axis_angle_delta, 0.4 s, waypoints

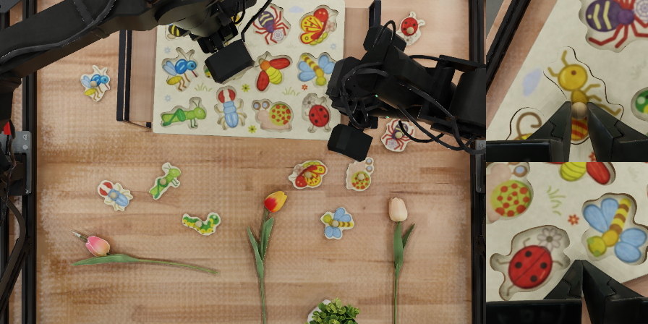R 119 -128 164, 19 52 -83, 94 -34 1, 0. L 224 51 166, 12 -22 -97, -88 -47 0, 11. Camera 3 5 871, 1 1 -100, 0 -100 -1

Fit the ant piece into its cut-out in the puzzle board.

left position: 0.0 0.0 0.0; gripper: 2.5
